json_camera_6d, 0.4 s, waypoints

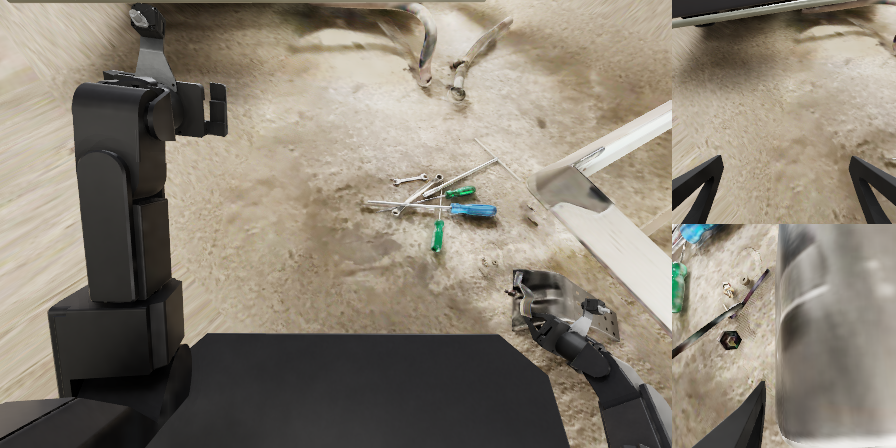R 458 220 694, -16 -25 95, 86 44 26, 27. L -226 -188 455, -6 -46 88, 99 8 11, 99. Base. Camera 756, 0 -49 -87
{"right": {"position": [0.458, 0.220, 0.694], "rotation": [0.490, -0.859, -0.147, 0.857, 0.444, 0.260], "gripper": 0.027}, "left": {"position": [-0.226, -0.188, 0.455], "rotation": [0.119, -0.883, -0.454, 0.991, 0.079, 0.106], "gripper": 0.099}, "base": [0.000, 0.000, 0.000]}

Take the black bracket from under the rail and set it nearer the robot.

{"right": {"position": [0.459, 0.221, 0.702], "rotation": [0.490, -0.859, -0.145, 0.857, 0.446, 0.257], "gripper": 0.028}, "left": {"position": [-0.226, -0.188, 0.456], "rotation": [0.119, -0.882, -0.456, 0.991, 0.079, 0.106], "gripper": 0.099}, "base": [0.000, 0.000, 0.000]}
